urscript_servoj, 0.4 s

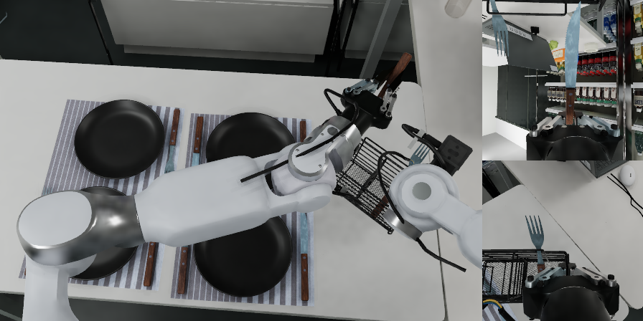R joints 38 39 -75 103 159 2 83, 550 -276 174, 35 -26 -90, -59 -81 0, 3. L joints -22 -76 62 -82 91 0 34, 703 -190 356, 83 -56 -8, 56 83 -2, 14. Camera 147 31 1102, 43 4 -90, 9 -100 0
servoj([0.6611, 0.6864, -1.3168, 1.8010, 2.7686, 0.0314, 1.4436]) # right
rq_move(246) # right
servoj([-0.3920, -1.3244, 1.0766, -1.4344, 1.5966, -0.0071, 0.5969]) # left
rq_move(214) # left

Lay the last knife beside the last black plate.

rq_move(255) # right
servoj([-0.4395, -1.1954, 1.0291, -1.5284, 1.4575, -0.1463, 0.6299]) # left
rq_move(255) # left
